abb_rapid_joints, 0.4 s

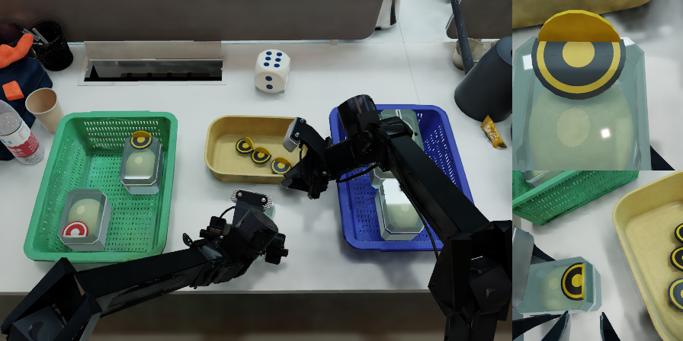R joints 17 119 100 -50 -47 -41, 415 -49 139, 1 77 -64, 92 -26 -31, 25. L joints -48 105 60 -11 -22 -26, 341 25 43, 60 -14 -78, -24 -97 -1, 78. Camera -1 4 872, 51 1 -86, 2 -100 0
T_ROB_R: MoveAbsJ [17.3,118.6,100.5,-49.9,-47.1,-40.7], vmax, fine, tool0;
T_ROB_R: g_MoveTo 24.9;
T_ROB_L: MoveAbsJ [-47.7,104.6,60.5,-10.5,-22.1,-25.9], vmax, fine, tool0;
T_ROB_L: g_MoveTo 77.6;

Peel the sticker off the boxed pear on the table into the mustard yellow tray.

T_ROB_R: MoveAbsJ [17.6,119.0,100.8,-50.8,-48.2,-40.8], vmax, fine, tool0;
T_ROB_R: g_MoveTo 23.6;
T_ROB_L: MoveAbsJ [-47.6,105.1,60.4,-9.5,-22.4,-26.2], vmax, fine, tool0;
T_ROB_L: g_MoveTo 63.0;
